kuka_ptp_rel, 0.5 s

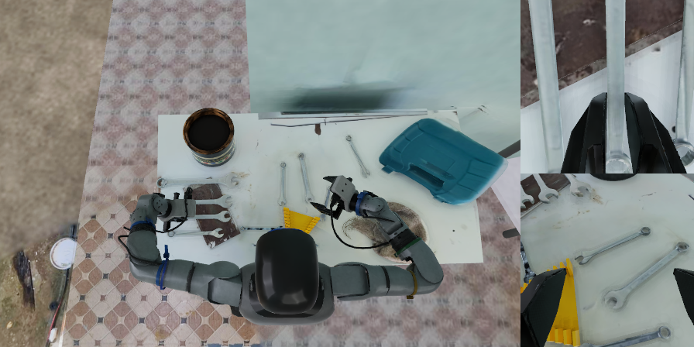R joints -6 -74 12 -26 58 19 32, 252 -124 116, 45 74 -50, 85 -52 -1, 81. L joints -44 90 -69 22 -25 -23 -63, 214 279 17, -1 -38 -93, -100 4 0, 12. Camera -24 59 1109, 32 -1 -95, -3 -100 0

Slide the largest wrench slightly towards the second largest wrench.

R: GRIP(81.3)
L: PTP_REL {A1 0.36, A2 -0.51, A3 0.38, A4 1.05, A5 -0.20, A6 -0.91, A7 -0.50}
L: GRIP(28.7)
